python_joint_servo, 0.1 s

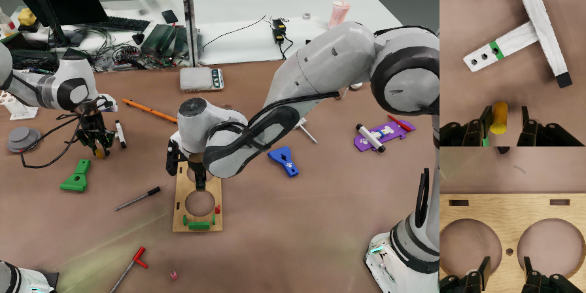R joints 37 33 25 -111 -20 140 -11, 292 14 37, -1 0 -100, 100 -7 -1, 46. L joints -5 25 -12 -123 5 132 -10, 470 378 25, -28 3 -96, -18 -98 3, 41. Camera -202 3 857, 62 -6 -79, -10 -99 0
right.servo_j([0.639, 0.581, 0.428, -1.945, -0.351, 2.438, -0.198])
right.gripper.move(0.046)
left.servo_j([-0.088, 0.443, -0.215, -2.146, 0.090, 2.298, -0.167])
left.gripper.move(0.041)

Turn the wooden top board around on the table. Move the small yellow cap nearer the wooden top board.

right.servo_j([0.667, 0.632, 0.402, -1.908, -0.375, 2.457, -0.164])
left.servo_j([-0.096, 0.431, -0.202, -2.184, 0.121, 2.336, -0.181])
